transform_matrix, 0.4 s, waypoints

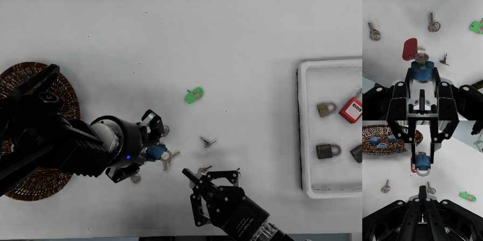R 277 2 102, 59 73 -34, 80 -57 16, 0. L 322 70 118, -6 -34 -94, 81 -57 16, 30. Camera 311 5 703, 12 2 -99, 1 -100 -2
right matrix: 0.079 0.803 0.590 0.277 0.369 -0.574 0.731 0.002 0.926 0.160 -0.342 0.102; gripper: 0.000
left matrix: 0.588 0.806 -0.061 0.322 0.747 -0.571 -0.342 0.070 -0.311 0.155 -0.938 0.118; gripper: 0.030

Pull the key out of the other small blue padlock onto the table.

right matrix: 0.061 0.808 0.586 0.277 0.413 -0.555 0.722 0.010 0.909 0.198 -0.368 0.114; gripper: 0.024
left matrix: 0.111 0.994 -0.009 0.323 0.955 -0.109 -0.276 0.071 -0.275 0.022 -0.961 0.119; gripper: 0.000
